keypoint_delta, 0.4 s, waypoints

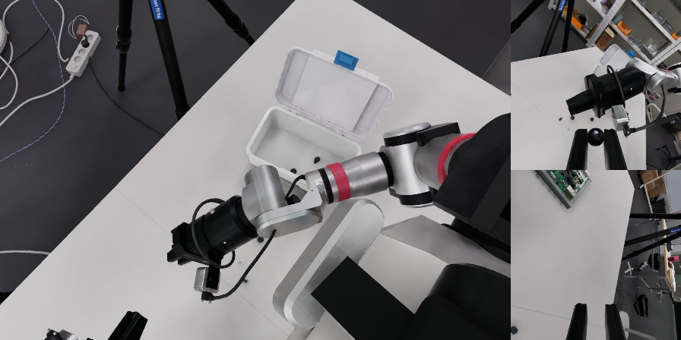R -161 786 67, -76 55 -35, -62 -76 16, 16. L -200 668 -52, 36 30 88, 79 -61 -11, 14. Camera 940, 0 95 31, 100 0 0

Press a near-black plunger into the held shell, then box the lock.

R526546521516511489507530527 L501501500487507502510490498
